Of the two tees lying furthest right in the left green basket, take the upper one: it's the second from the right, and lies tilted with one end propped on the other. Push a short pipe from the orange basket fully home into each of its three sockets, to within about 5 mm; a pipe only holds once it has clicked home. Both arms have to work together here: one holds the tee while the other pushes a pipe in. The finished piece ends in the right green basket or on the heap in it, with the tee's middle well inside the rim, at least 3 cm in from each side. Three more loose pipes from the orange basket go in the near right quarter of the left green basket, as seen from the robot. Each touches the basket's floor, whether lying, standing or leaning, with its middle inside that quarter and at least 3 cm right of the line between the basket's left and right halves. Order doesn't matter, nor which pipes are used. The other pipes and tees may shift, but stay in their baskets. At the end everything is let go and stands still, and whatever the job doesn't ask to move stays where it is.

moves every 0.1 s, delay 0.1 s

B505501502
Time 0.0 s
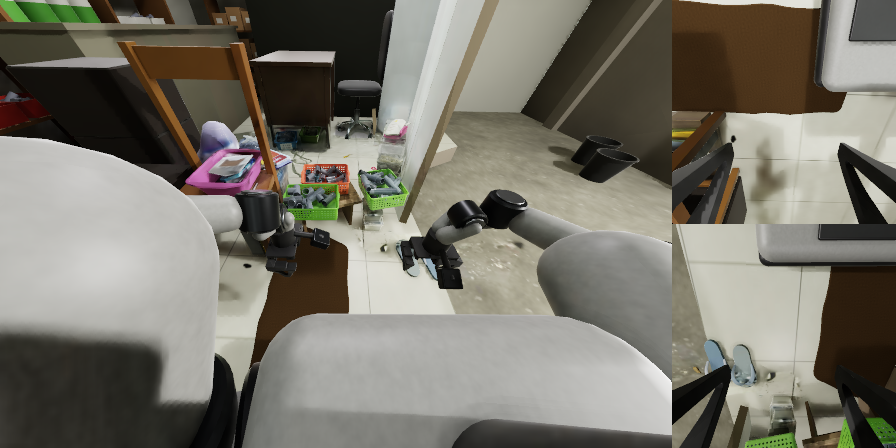C546 R556621317497600496400497501089e616561259 L465616321500600501499501400089e410529267

B510501499
B515502498
B518503497
B519503497
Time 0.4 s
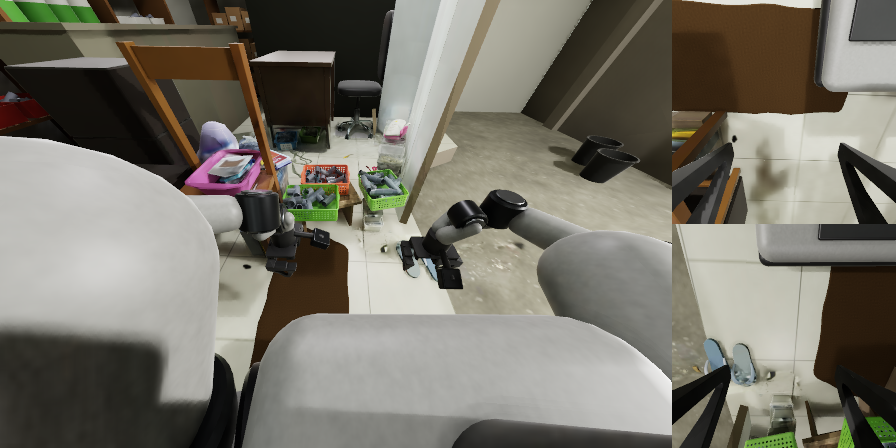C546 R556621318497600496400497501089e616561260 L465616322500600501499501400089e410529268

B519503497
B519503497
B519503497
B519503497
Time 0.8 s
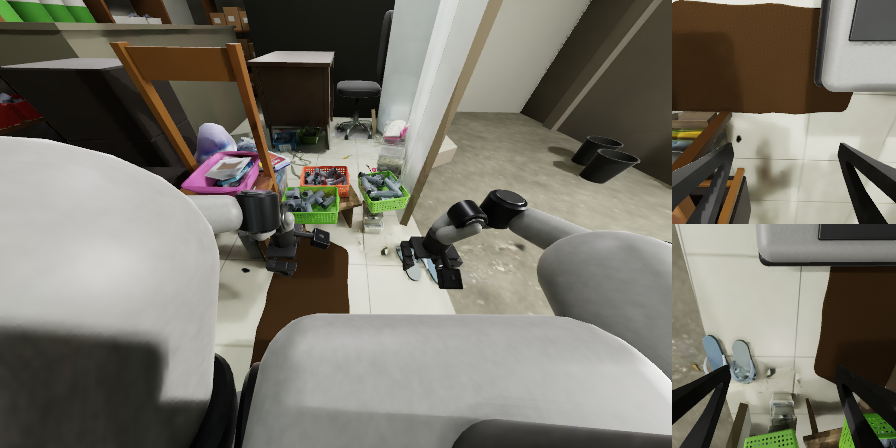C546 R561618318497600496400497501089e620558259 L470614321500600501499501400089e415527268

B519503497
B519504497
B519504496
B519504496
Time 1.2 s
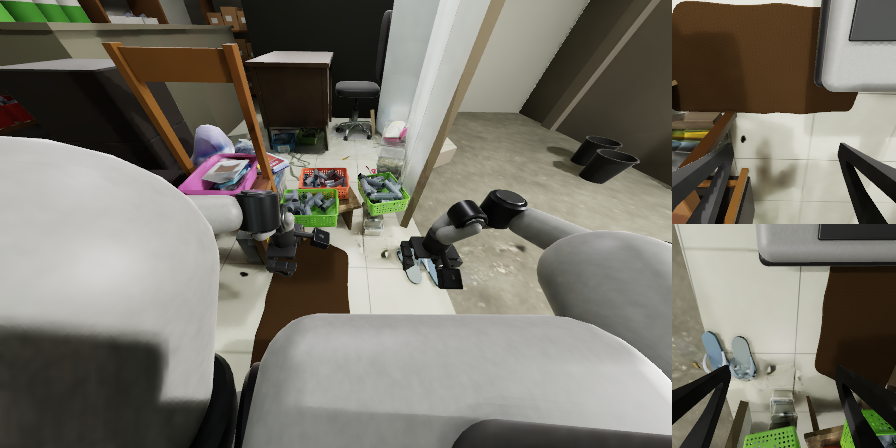C547 R559619318497600496400497501089e619560260 L469615321500600501500501400089e414528267

B519503497
B519503497
B519503497
B519503497
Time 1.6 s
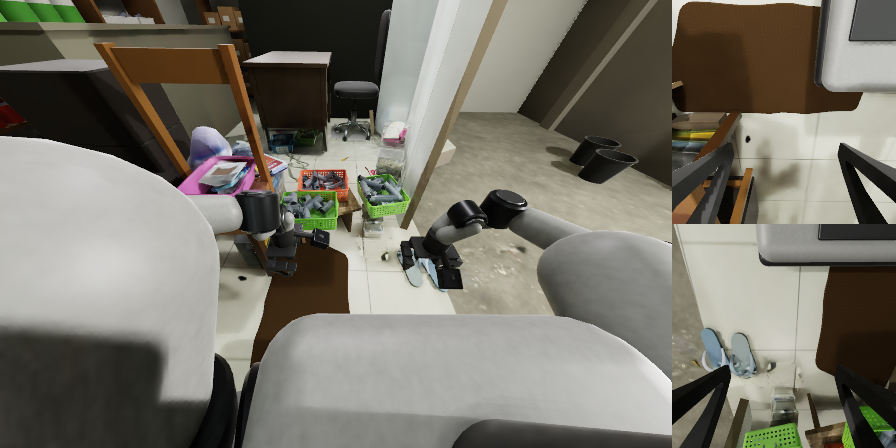C546 R560617319497600496400497501089e620557261 L469612322500600501500501400089e414526268

B519503496
B519503496
B519503497
B519503497
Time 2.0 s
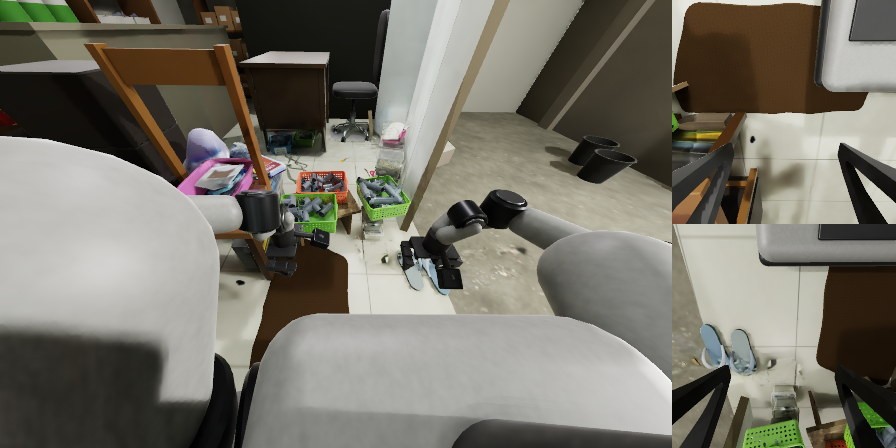C546 R560616319497600496400497502089e619556260 L469612324500600501498501400089e414525270

B519503497
B519504497
B519504496
B519504497
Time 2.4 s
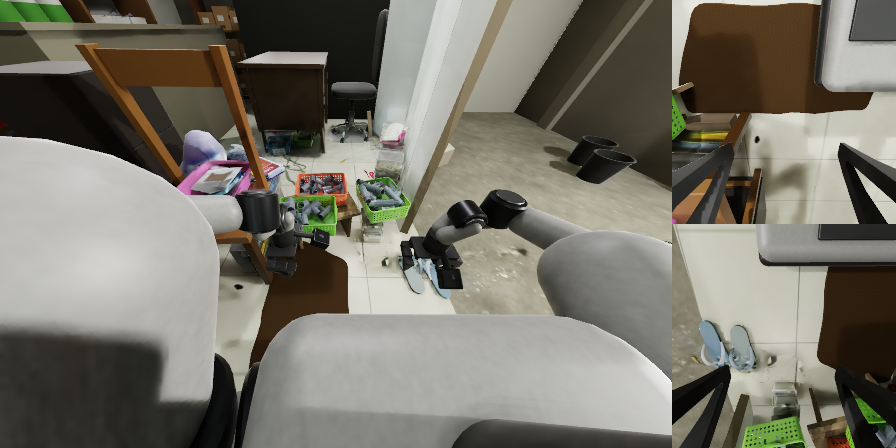C546 R556617320497600496400497502089e616558261 L466613324500600501499501400089e410526270

B519503497
B519503497
B519503497
B519503496
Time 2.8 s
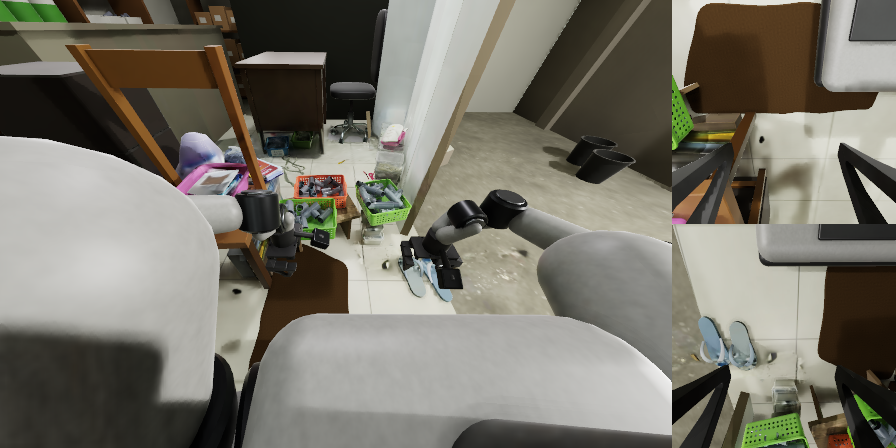C547 R557619319497600496400497502089e617560260 L467615323500600501499501400089e411528269

B519503496
B520503497
B520503497
B519503497
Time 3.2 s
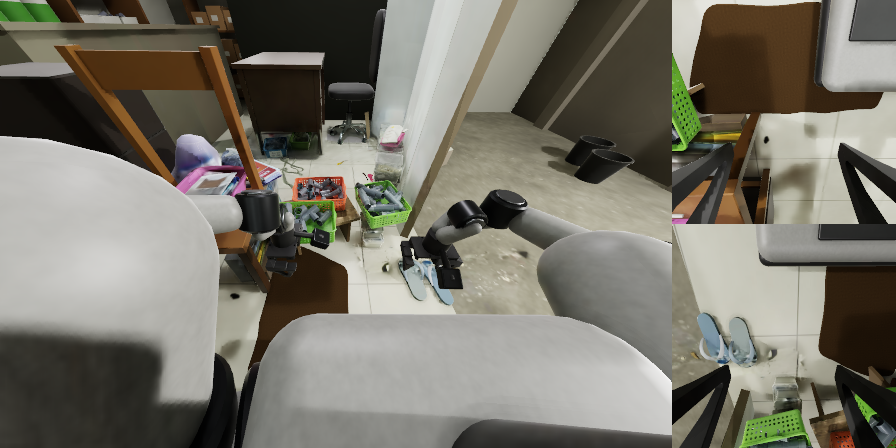C547 R561615321497600496400497501089e621555263 L471611325500600501499501400089e415524271

B519504497
B519504496
B519504496
B519503497
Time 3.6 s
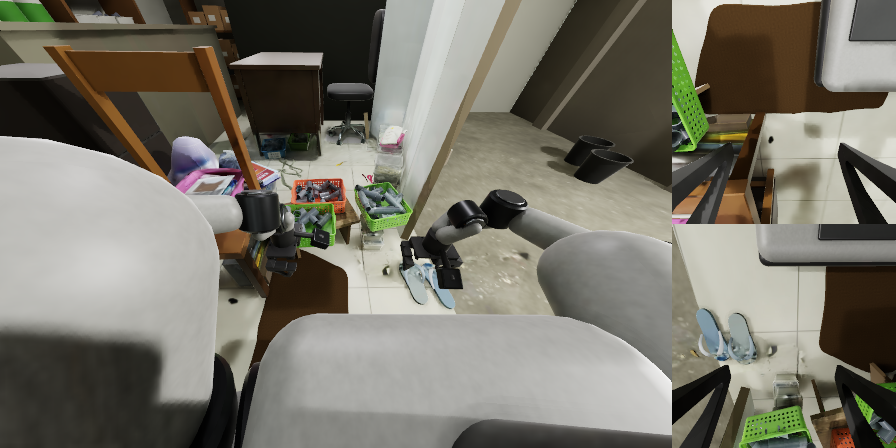C546 R563618322497600496400497501089e623559264 L472614326500600501500501400089e417527272

B519503497
B519503497
B519503497
B519503497
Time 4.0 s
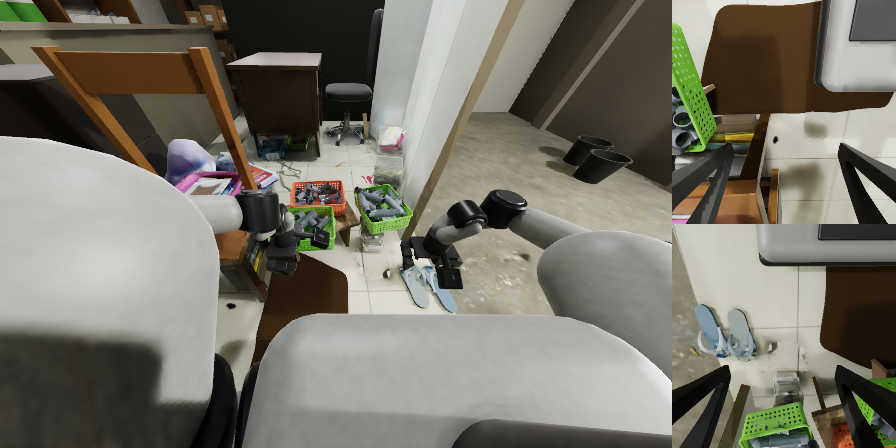C546 R561619320497600496400497501089e620559262 L470614323500600501499501400089e415527270

B519503496
B519503496
B519504496
B519504497
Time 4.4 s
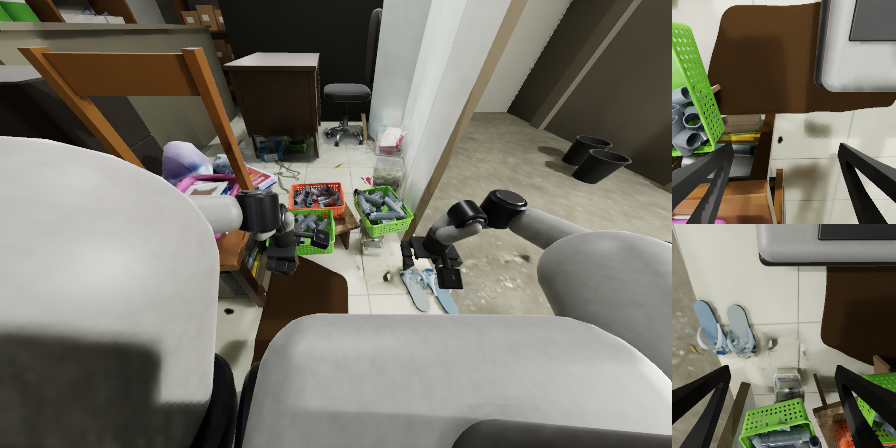C546 R560614320497600496400497501089e620554262 L469610323500600501500501400089e414523269

B519504497
B519503497
B519503497
B519503497
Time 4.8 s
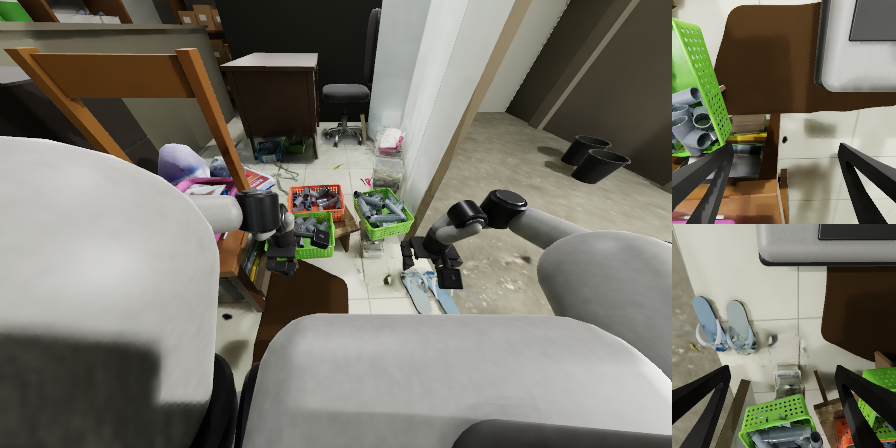C545 R558617319497600496400497501089e617557260 L467612323500600501499501400089e412526269

B519503497
B519503497
B519503496
B519503496
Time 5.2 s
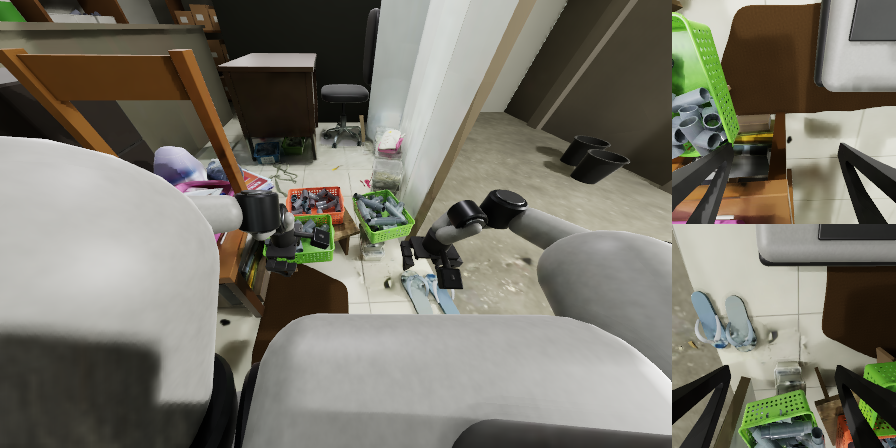C546 R559619323497600496400497501089e619559265 L468614326500600501500501400089e413528272

B519504497
B519504497
B519504497
B519503497
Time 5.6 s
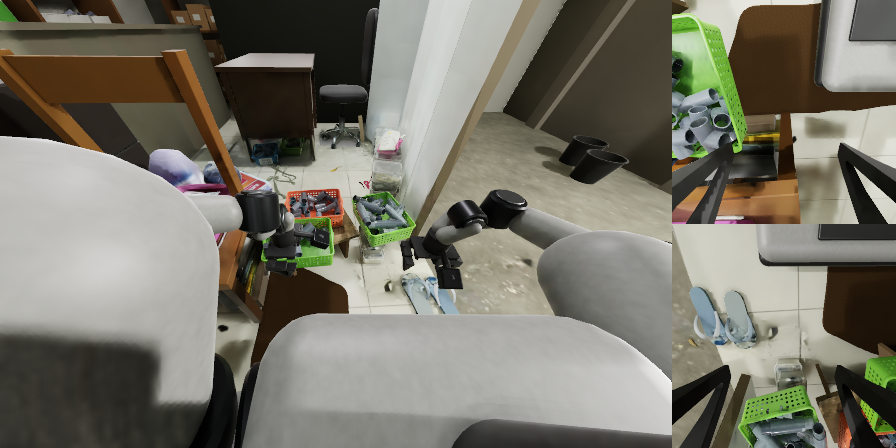C546 R559616319497600496400497502089e618556260 L469612323500600501499501400089e413525269

B519503497
B519503496
B519503496
B519503497
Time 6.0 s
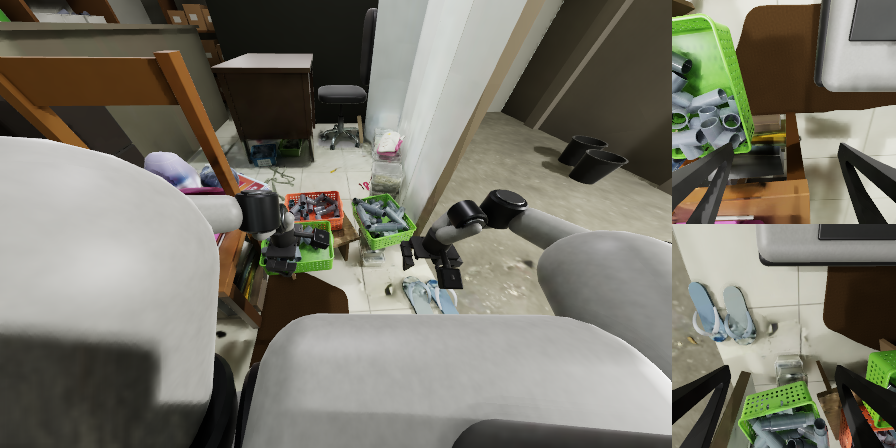C546 R561619320497600496400497500089e621559262 L471615323500600501500501400089e416528269

B519503497
B519504497
B519504497
B519504496
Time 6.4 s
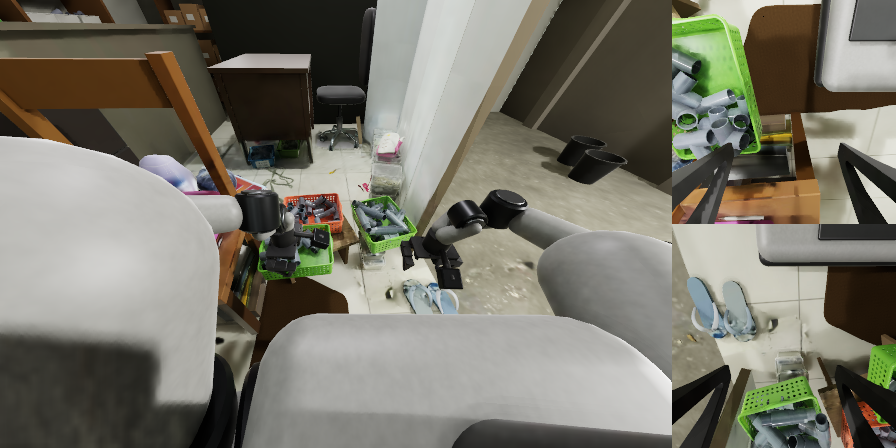C546 R562616321497600496400497500089e623556263 L472611324500600501500501400089e417525269

B519503496
B519503497
B519503497
B519503497
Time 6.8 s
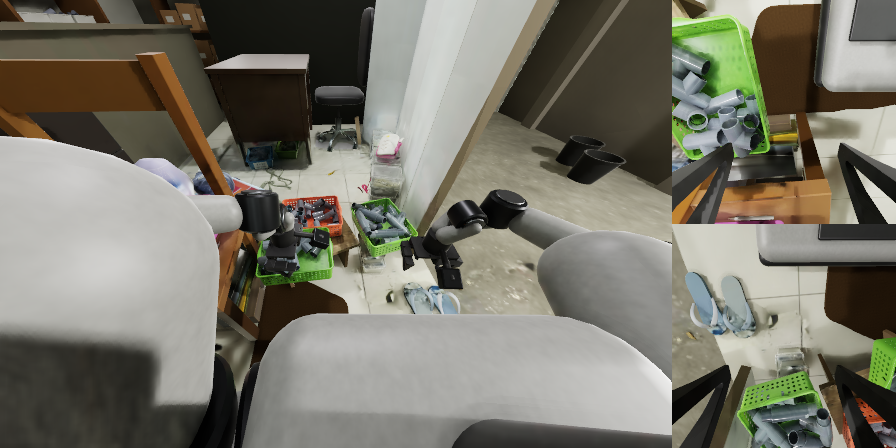C546 R556618321497600496400497501089e616559263 L466614325500600501499501400089e411527271

B519503497
B519503496
B519503496
B519504497
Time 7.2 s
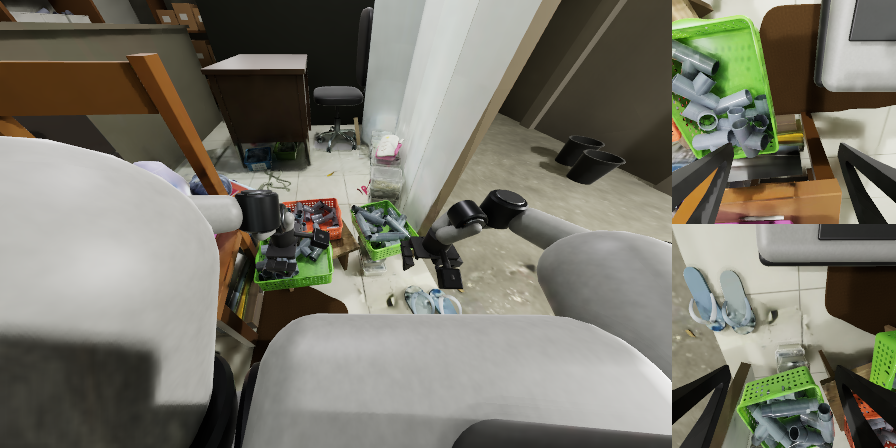C547 R559618320497600496400497501089e619559261 L468614322500600501500501400089e414527268

B519504497
B520504497
B520503497
B520503496
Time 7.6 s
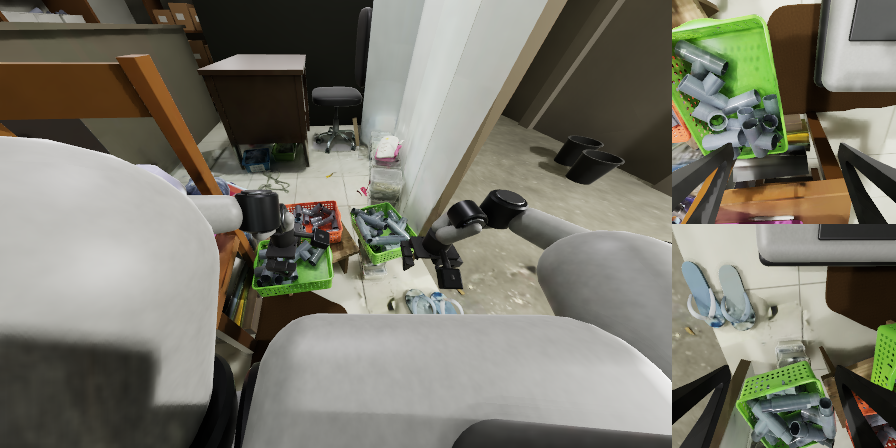C546 R560618320497600496400497501089e620559261 L470614323500600501500501400089e415527269

B519503496
B519503497
B519503497
B519503497
